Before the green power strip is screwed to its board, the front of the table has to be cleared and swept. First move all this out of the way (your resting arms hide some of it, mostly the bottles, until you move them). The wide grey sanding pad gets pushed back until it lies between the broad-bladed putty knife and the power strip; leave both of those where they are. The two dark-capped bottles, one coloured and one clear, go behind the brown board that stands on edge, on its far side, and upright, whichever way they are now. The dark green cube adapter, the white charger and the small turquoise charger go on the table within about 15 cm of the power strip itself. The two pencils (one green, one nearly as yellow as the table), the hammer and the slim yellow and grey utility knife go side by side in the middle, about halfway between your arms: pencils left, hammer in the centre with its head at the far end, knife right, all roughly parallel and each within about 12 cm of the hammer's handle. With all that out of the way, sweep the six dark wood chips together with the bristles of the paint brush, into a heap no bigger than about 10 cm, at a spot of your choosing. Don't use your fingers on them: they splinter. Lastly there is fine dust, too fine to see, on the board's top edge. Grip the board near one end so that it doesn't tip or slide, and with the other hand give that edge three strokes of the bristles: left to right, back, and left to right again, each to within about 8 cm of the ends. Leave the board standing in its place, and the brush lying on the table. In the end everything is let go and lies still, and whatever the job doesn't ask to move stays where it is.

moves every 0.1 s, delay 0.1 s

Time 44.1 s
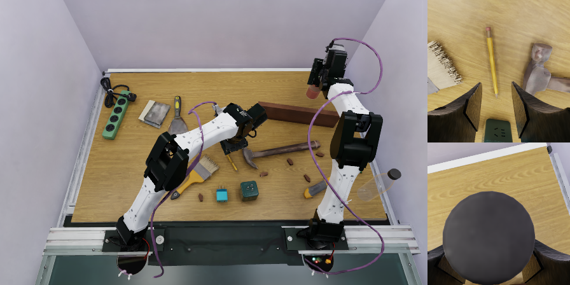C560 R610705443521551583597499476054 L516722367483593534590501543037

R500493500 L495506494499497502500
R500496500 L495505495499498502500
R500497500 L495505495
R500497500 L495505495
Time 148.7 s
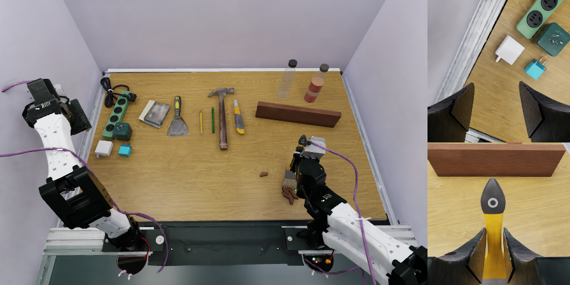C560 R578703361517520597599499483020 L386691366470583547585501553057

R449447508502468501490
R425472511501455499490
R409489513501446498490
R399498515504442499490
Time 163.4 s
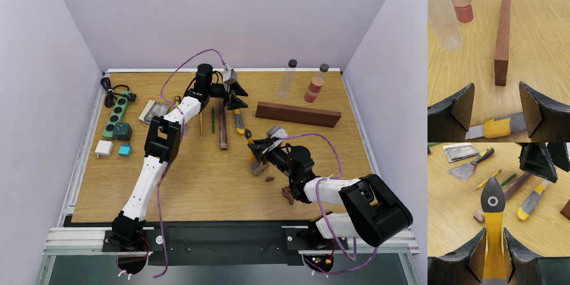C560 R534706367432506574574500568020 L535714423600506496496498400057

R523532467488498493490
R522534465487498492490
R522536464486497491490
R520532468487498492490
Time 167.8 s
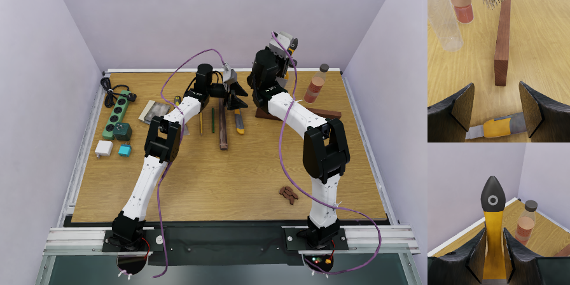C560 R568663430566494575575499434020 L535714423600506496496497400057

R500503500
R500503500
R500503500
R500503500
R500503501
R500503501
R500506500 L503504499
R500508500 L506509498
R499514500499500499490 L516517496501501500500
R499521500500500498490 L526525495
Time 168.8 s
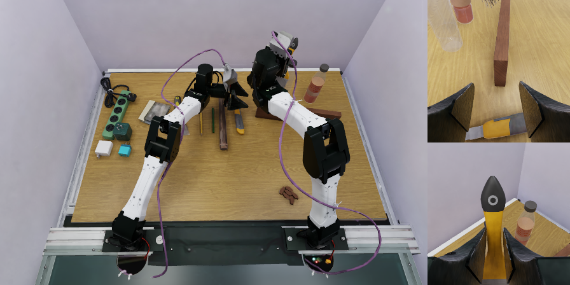C560 R568663430567494574575499433020 L536715422600506495495497400057

R499528500 L533524495
R499535500 L536518495
R499535500499500498490 L527506499
R499531499500499498490 L517496503
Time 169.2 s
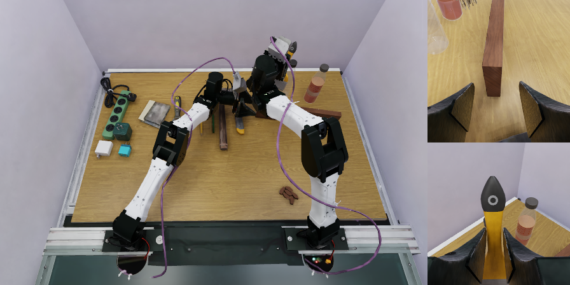C560 R569670430567492574574499433020 L549723418599506491491498400057

R499525498 L506495506
R500520498 L500498507
R499514499 L497502508499497501500
R499512499 L497502507
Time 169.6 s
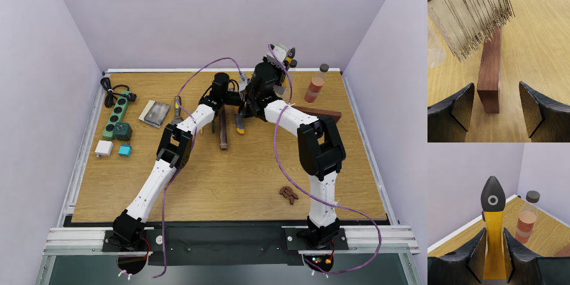C560 R569673430567491574574500433020 L551721418599506492492499400057

R499512499 L497502507
R499514499498499498490 L496504506
R499514499497499498490 L496504506
R498515499497499498490 L496503506
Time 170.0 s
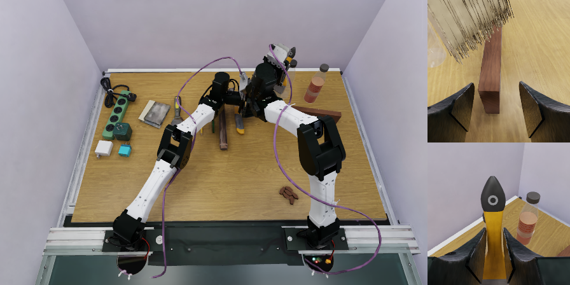C560 R569672430567490573574501433020 L551721418599506492492499400057

R499515499497499498490 L496503506
R499515499497499498490 L496504506
R499515499497499498490 L496503506
R499515499496499498490 L496503506
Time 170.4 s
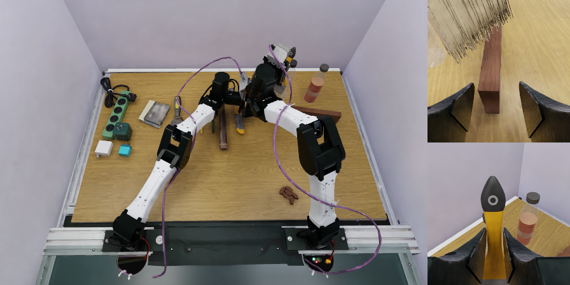C560 R569672430567490573574502432020 L551721418599506492492499400057

R499515499496499498490 L496503506
R499515499496499498490 L496503506
R499515499496499498490 L496503506
R499515499496499498490 L496503506
R499515499496499498490 L496503506
R499514499496499498490 L496503506
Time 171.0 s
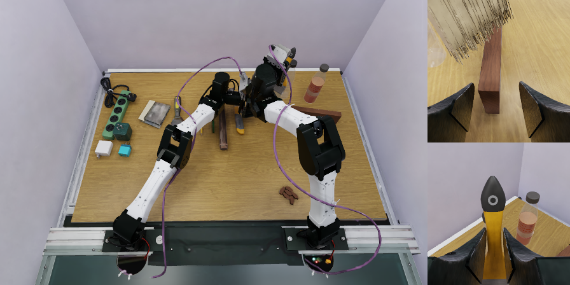C560 R569674429567490573574500432020 L551721418599506492492499400057

R499509500 L496503506
R499505500 L496503506
R499502501 L497503505
R498502501 L496503505
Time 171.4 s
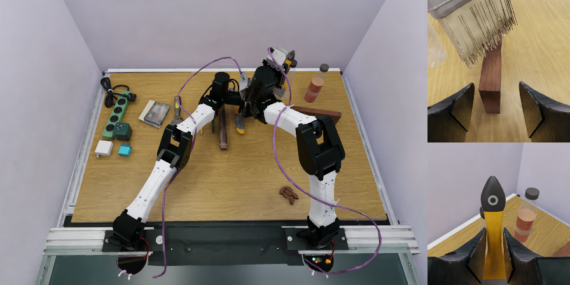C560 R569675429567491574574498432020 L551721418599507492492499400057

R499502501 L497503504
R499502501 L497503503
R499501501 L497503503
R498501500 L497503503
R498501500 L497503502
R499501501 L497503505499498500494
L498502507500497500494
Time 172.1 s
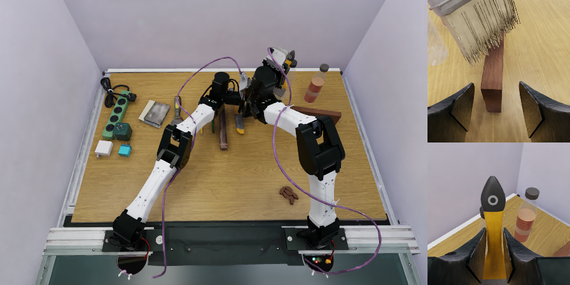C560 R569675429567491574574498432020 L551722419600507493493498400055

L498502506500497500489
R499501500 L498501506500498500489
R498501501 L498499504500498500489
R499501501 L498499504500499500489
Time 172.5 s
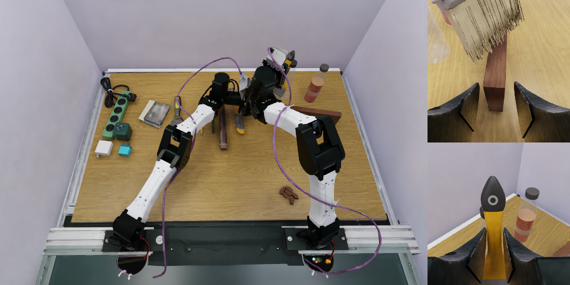C560 R569675429567491574574498432020 L551722420600507495495498400040

R499501501 L497500503500499500489
L497499503500499500489
L497499503500499500489
L497499502500499500489
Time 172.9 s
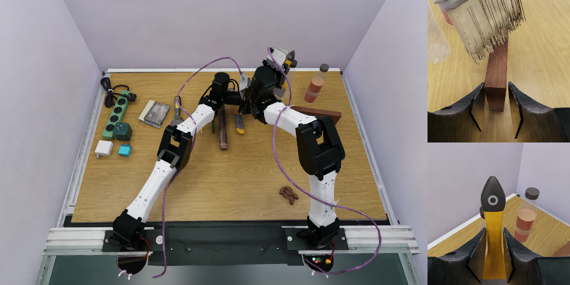C560 R569676429567491574574498432020 L551722420600507495495498400025

L497499502500499500489
L497499502500499500489
L497499503500499500494
L497499503500499500494
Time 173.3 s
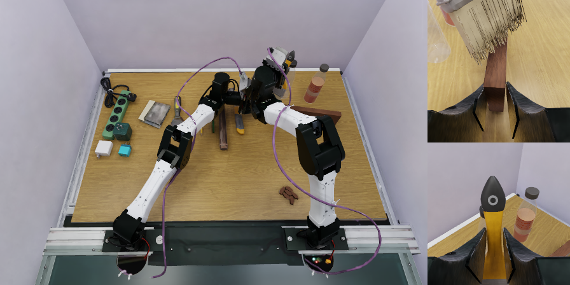C560 R569676429567491574574497433020 L551722420600507495495498400023

L497499502500499500494
L497499502500499500504
L497499502
L498499502
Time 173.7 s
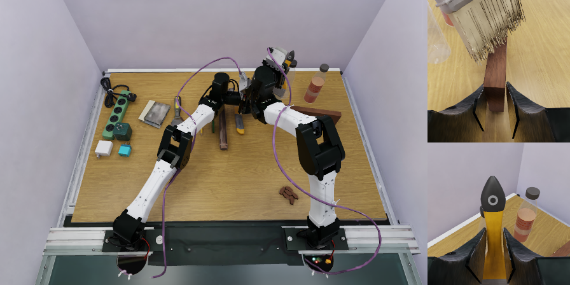C560 R569676430567491574574497433020 L551722420600507495495499400023

L497499502
L498499502
L498499502
L497499502
L498499502
L498499502
L497499502
L497499502
L498499502
L498499502
L498499502
L497499502
L497499502
L498499502
L498499502
L498499502
L498499502
L498499502
L498499502
L497499502
L497499502
R500502500502500501490 L499500501
R500503500504501502490 L500500500500500500500
R500511502505500501490
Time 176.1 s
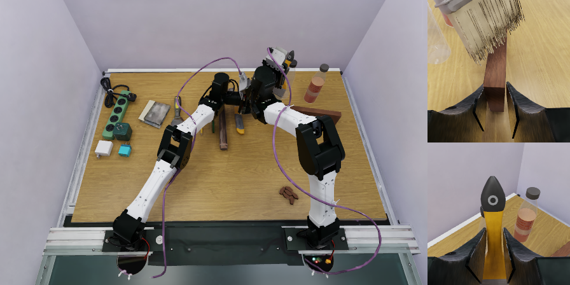C560 R569676430567491574574498433020 L551722420600506495495499400023

R501518503504500501490
R502523503
R502525503501500499490
R502519502
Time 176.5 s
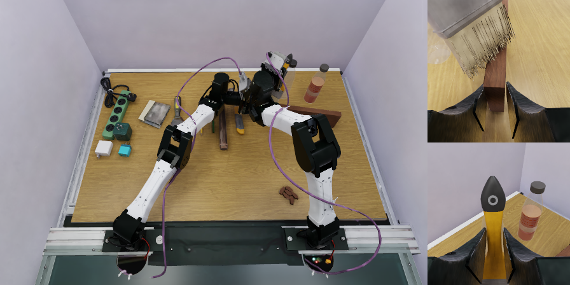C560 R568682431567490574574500433020 L551722420600506495495499400023

R502513501
R508510499
R513509499
R530507496499502499490
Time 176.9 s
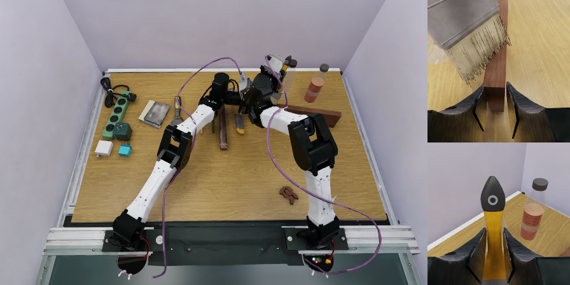C560 R568683431566488574575503433020 L551722420600506495495499400023

R545504493499504499490
R565504488498507499490
R577503484497509499490
R580502481497510499490
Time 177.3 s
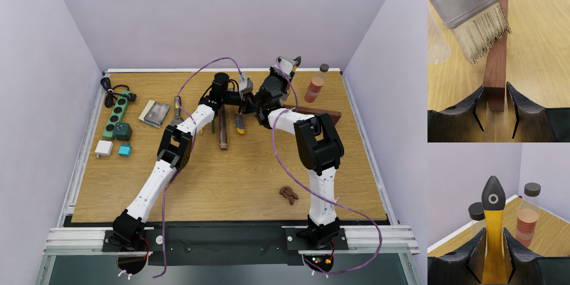C560 R583684431569486571572503431021 L551722420600506494494499400023

R576501481498509500490
R572499482498508500490
R570498482499507500490
R570497482499507500490
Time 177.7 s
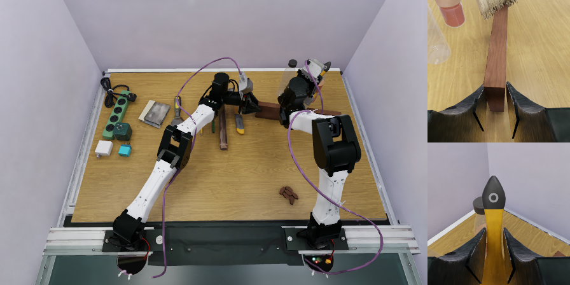C560 R608686426576487563564502423021 L551722420600506494494500400023

R570497481499507500490
R562496482498507500490
R554496483498506500490
R536496486498504500490
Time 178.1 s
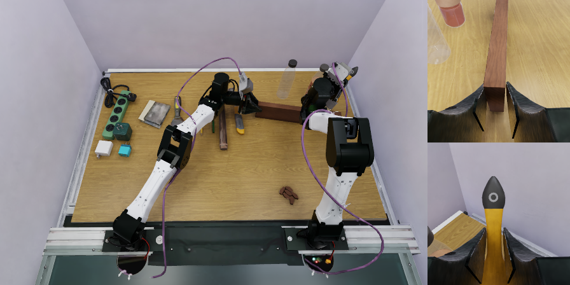C560 R630687422582488556556500417021 L551722420600506494494500400023

R523495488499503500490
R504495492
R493495494
R474497498498498500490
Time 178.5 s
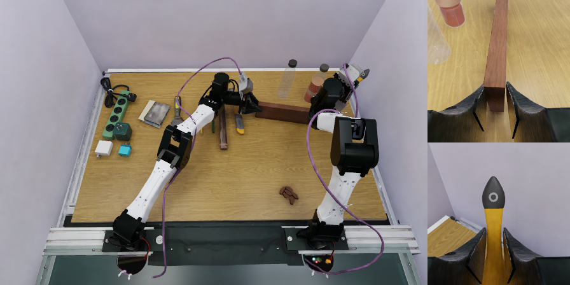C560 R635688421583489554554500416020 L551722420600506494494500400023

R459498501498497500490
R438499506498495500490
R428500509497494500490
R429502510497495499490
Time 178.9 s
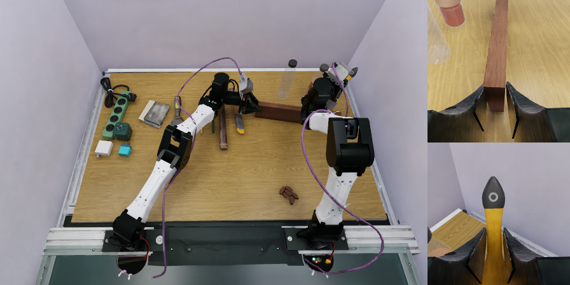C560 R619688424579489561561499421020 L551722420600506494494500400023

R433503512497496499490
R435503513497496499490
R434503513497496499490
R433503512497495499490
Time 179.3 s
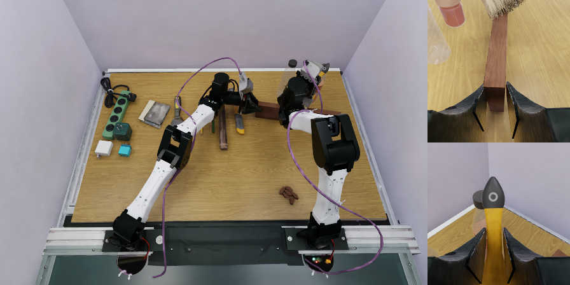C560 R597689429573489567568498426020 L551722420600506494494499400023

R432504512497494499490
R440503510497495499490
R448503509497496499490
R464501506498498499490
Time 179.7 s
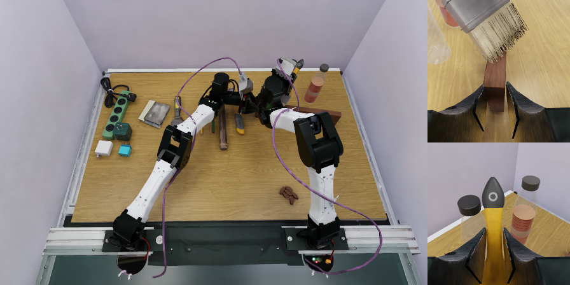C560 R576689434566489574574499433020 L551722420600506494494499400023

R477500504499499499490
R496499500
R508497498500502500490
R529495494501504501490
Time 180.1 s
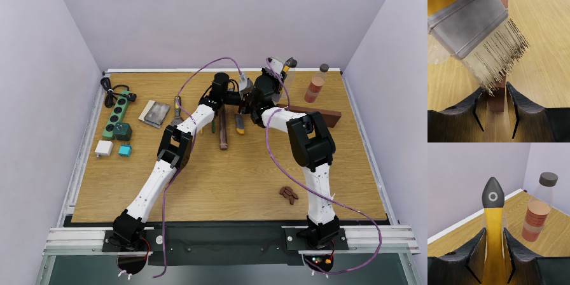C560 R571689435565489575576498435020 L551722420600506494494499400023

R547493490502506501490
R567494485502507501490
R579491482501509500490
R580489481502509501490
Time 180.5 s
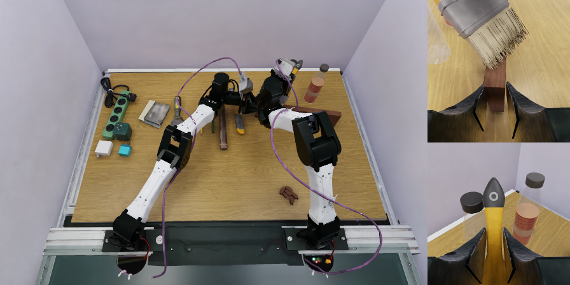C560 R587691433570489571571498430021 L551722420600506494494499400023

R574487481503507501490
R570486481503506501490
R569486481504505501490
R570485481504506501490
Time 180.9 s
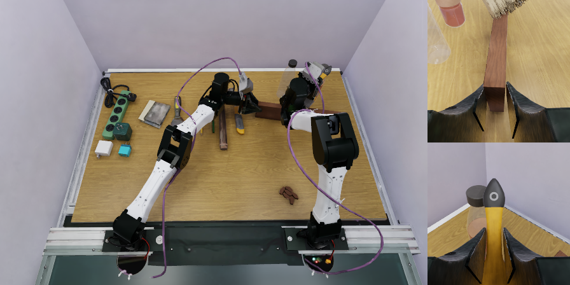C560 R611693428577491564564497423020 L551722420600506494494499400023

R569486481504506501490
R561486482503506500490
R553486483503505500490
R535486486502503500490
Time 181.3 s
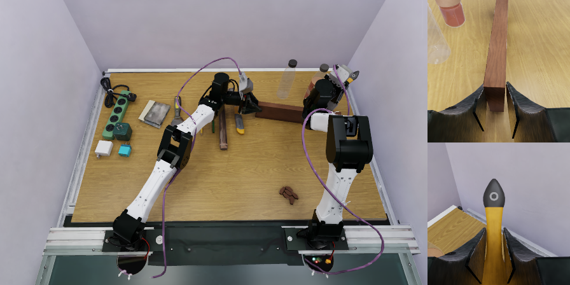C560 R634693423582491556556497417020 L551722420600506494494499400023

R522486489502502500490
R509480492
R502474493
R500450494
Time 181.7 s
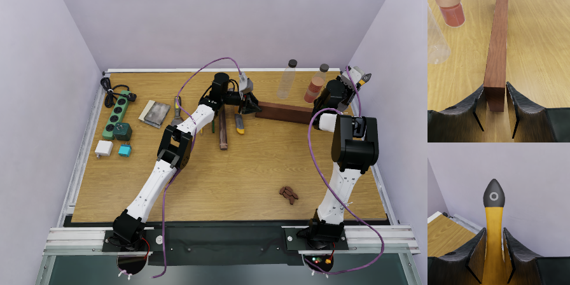C560 R640694422583492555554496416020 L551722420600506494494499400023

R499425495504500500490
R500427495505500500490
R499438496507500499490
R499465494505500500490
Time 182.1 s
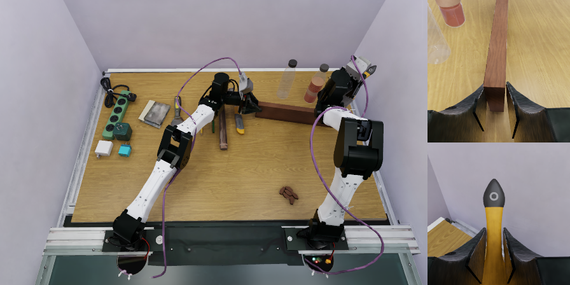C560 R639678422583490555555498416020 L551722420600506494494499400023

R499486496
R500490497
R500487497
R500485497503500500490
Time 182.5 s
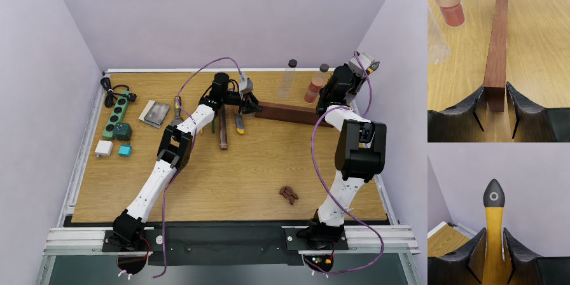C560 R639679421583492555555496416020 L551722420600506494494499400023

R500485497504500500490
R500484497504500500490
R500484497504500500490
R500484497504500500490
R500484497505500500490
R500483497505501500490
R500483497505501500490
R500483497505501500490
R500483496505501500490
R500483496505501500490
R500484497505501500490
R500483497505500500490
R501484497505500500490
R501483497505500500490
R500484497505501500490
R500484497504501500490
R500484497504501500490
R500484497504501500490
R500477493505500500490 L501495499502500499507
R499470489506499501490 L503490499503501498500
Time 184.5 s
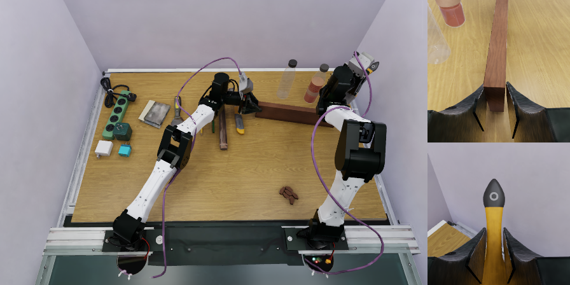C560 R639679422583492555555495417020 L551722420600506494494499400023

R499486477501495505490 L503490499503501498530
R498503465495491509490 L503490499503501499529
R499534450488487514490 L503490498503501499522
R499558445483484518490 L503489497503502498500
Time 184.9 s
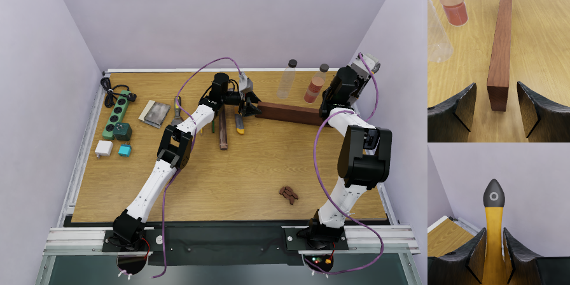C560 R639679414580499560560496420020 L550723421600507497497499400052

R496577444480480521490 L503488496504503498500
R492584446478478522490 L503488496504503498500
R489585451478476522490 L499484496504503498500
R486583455479475522490 L496480497504503498500
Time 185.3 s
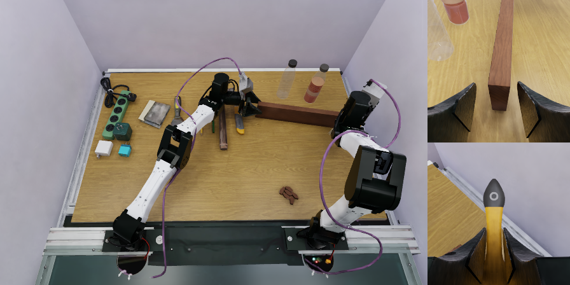C560 R641705395566530569574492433020 L550723421600507497498498400052

R485578466483477519490 L484466497503502498500
R484574475485479516490 L474443498505501498500
R485557489492484510490 L462423491506496500500
R488547497495488505490 L455407485509491500500
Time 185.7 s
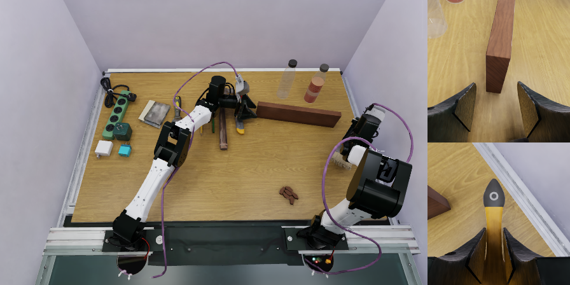C560 R638728384546553571585497447020 L542726420599513500502488401052

R492531502500493501490 L447414471507485504500
R497516505504496498490 L443427464507480507500
R500507506505498497490 L438447460505477510500
R500508501503498498490 L432462460502474513500
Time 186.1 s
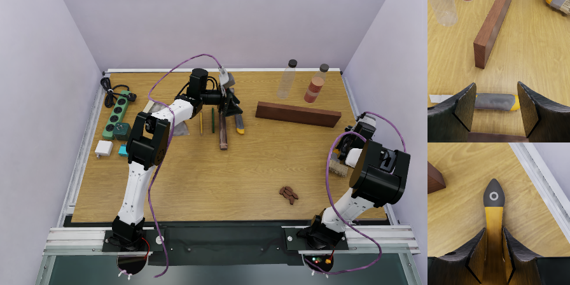C560 R636736385541555573587499451020 L522707407595523519523485404052

R500508498501499499518 L428472460499472514500
R499508496500499499518 L424477459496471515500
R498508495499499499517 L424479457495470516500
R498508494 L423481456493470516500
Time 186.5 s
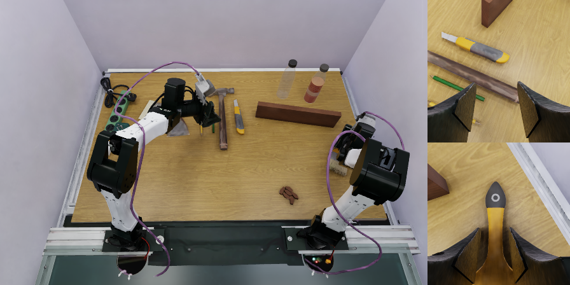C560 R636736386540553575588500452037 L497700392580540545553486416052

R498500494 L423484454491470517500
R498492494 L421489452489470517500
R498473494 L420493450487470517500
R498454495 L420497447485469516500
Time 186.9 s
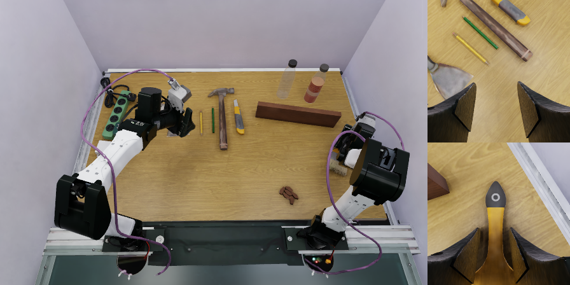C560 R635734385540555573588500452037 L469692376551557565581494442052

R500448498 L427500449485472515500
R502452501 L434502452486475513500
R500478497 L453505464488482510500
R498498493495500501500 L469504474491488507500
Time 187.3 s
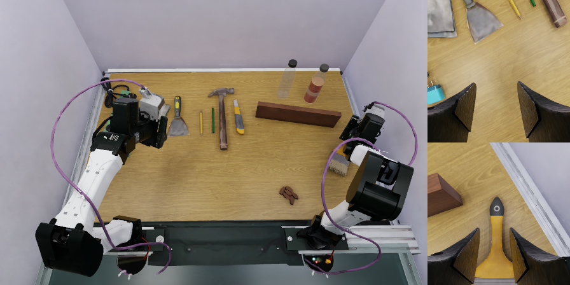C560 R636720386541551576588500452037 L450691363526568568594500465052

R498503493496500501500 L488502487495495503500
R500499497 L498498495
R501495499 L502493500
R501494500 L504492503503502498500
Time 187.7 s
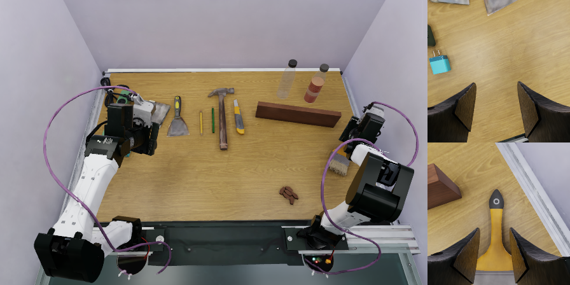C560 R635722385540555573588500452037 L446694359518574564596502471052

R502494500 L505491504503502498500
R501493501 L506490505504503498500
R501493501 L507490505504503498500
R501493501 L507490505504503498500
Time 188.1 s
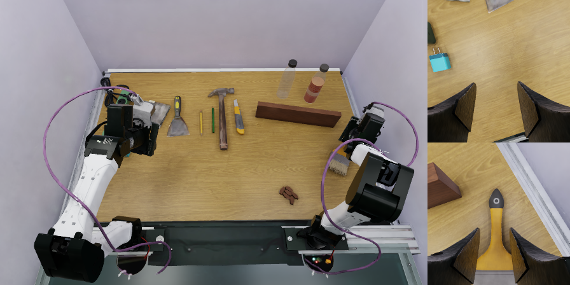C560 R635722384540555573588500453037 L445694358518575564596502471052

R502493501 L507490505504503498500
R502493501 L507490505504503498500
R502493501 L507490505504503498500
R502493501 L507490505504503498500
R502493501 L507490505504503498500
R502493501 L506490505504503498500
R502493501 L506490506504502498500
R501494501 L505490505504502498500
R501497501 L504491505504502498500
L504491505504502498500
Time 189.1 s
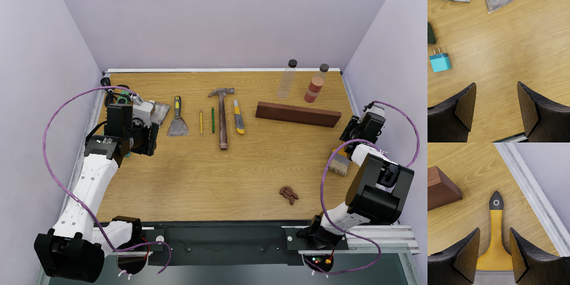C560 R636721385540554574588500453037 L446693358518575564596502471052

L504491505504502498500
L505492505503502498500
L504492505503502498500
L504493505503501499500
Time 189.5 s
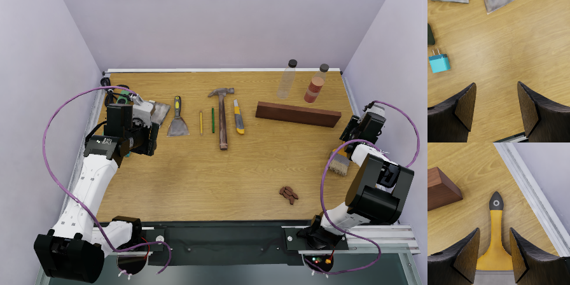C560 R636721385540554574588499453037 L446693358519574564595501470052

L503494505503501499500
L503495504
L502495505
L502495505
L502495505
L502495504
L502495504
L502495504
L502495504
L502495504
L502496504
L502496503
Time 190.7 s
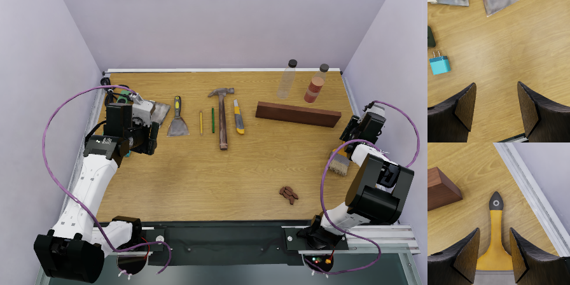C560 R636721385540554574588499453037 L446692359520573565595501470052

L501497502
